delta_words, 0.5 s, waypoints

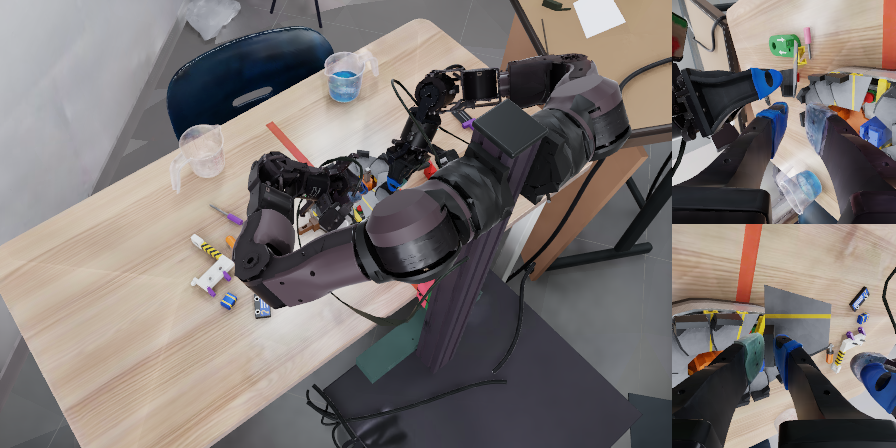R 110 963 691, -32 86 -40, -51 -52 -69, 6. L 46 931 655, 75 61 26, -58 80 -19, 12. Camera 1105, 0 85 53, 100 0 0

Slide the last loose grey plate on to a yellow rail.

R left 10 up 2 away 7 tipnear 5 cw 5 tipleft 6 close 6 L left 10 up 1 near 6 tipaway 5 ccw 10 tipright 8 open 75
